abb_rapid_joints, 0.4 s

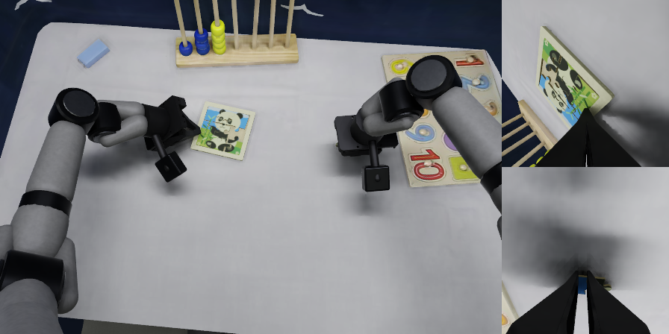R joints -40 28 -41 -72 -75 -70 -54, 464 -160 16, 0 -1 -100, -10 100 -1, 9. L joints -24 27 -14 -67 -90 -68 -13, 504 153 15, 20 -62 -76, -21 73 -65, 0. Camera 163 34 777, 33 1 -94, 1 -100 -1
T_ROB_R: MoveAbsJ [-39.6,27.9,-40.5,-71.5,-74.9,-69.8,-54.3], vmax, fine, tool0;
T_ROB_R: g_MoveTo 9.2;
T_ROB_L: MoveAbsJ [-23.9,26.9,-13.7,-66.7,-89.6,-68.3,-12.8], vmax, fine, tool0;
T_ROB_L: g_MoveTo 0.0;

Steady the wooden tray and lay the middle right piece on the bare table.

T_ROB_R: MoveAbsJ [-39.7,27.9,-40.5,-71.5,-74.8,-69.8,-54.4], vmax, fine, tool0;
T_ROB_R: g_MoveTo 24.2;
T_ROB_L: MoveAbsJ [-23.4,26.8,-14.3,-65.9,-90.4,-68.5,-13.4], vmax, fine, tool0;
